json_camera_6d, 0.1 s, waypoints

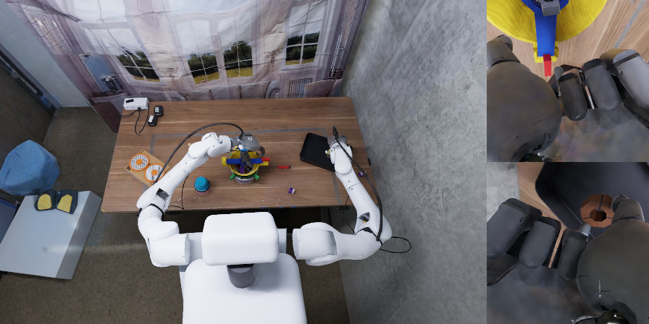R 465 -50 1399, 30 54 79, -34 83 -44, 40, tips -52 -144 231, -51 -195 233, -17 -148 130, 6 -146 128, 25 -145 122. L 56 -13 1295, 1 46 89, 66 -67 34, 69, tips -88 127 220, -89 209 219, -37 148 124, -17 150 123, 3 155 118. Camera 1335, -1 -46 -89
{"right": {"position": [0.465, -0.050, 1.399], "rotation": [0.890, 0.136, -0.435, -0.340, 0.833, -0.436], "gripper": 0.040, "thumb": [-0.052, -0.144, 0.231], "index": [-0.051, -0.195, 0.233], "middle": [-0.017, -0.148, 0.130], "ring": [0.006, -0.146, 0.128], "little": [0.025, -0.145, 0.122]}, "left": {"position": [0.056, -0.013, 1.295], "rotation": [-0.754, -0.580, 0.308, 0.657, -0.671, 0.343], "gripper": 0.069, "thumb": [-0.088, 0.127, 0.220], "index": [-0.089, 0.209, 0.219], "middle": [-0.037, 0.148, 0.124], "ring": [-0.017, 0.150, 0.123], "little": [0.003, 0.155, 0.118]}}

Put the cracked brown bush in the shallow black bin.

{"right": {"position": [0.486, -0.040, 1.418], "rotation": [0.868, 0.175, -0.465, -0.392, 0.815, -0.426], "gripper": 0.000, "thumb": [-0.052, -0.143, 0.231], "index": [-0.051, -0.195, 0.233], "middle": [-0.017, -0.148, 0.130], "ring": [0.006, -0.146, 0.128], "little": [0.025, -0.145, 0.122]}, "left": {"position": [0.057, -0.013, 1.295], "rotation": [-0.752, -0.581, 0.311, 0.659, -0.671, 0.340], "gripper": 0.072, "thumb": [-0.087, 0.128, 0.220], "index": [-0.089, 0.209, 0.219], "middle": [-0.037, 0.148, 0.124], "ring": [-0.017, 0.150, 0.123], "little": [0.003, 0.155, 0.118]}}
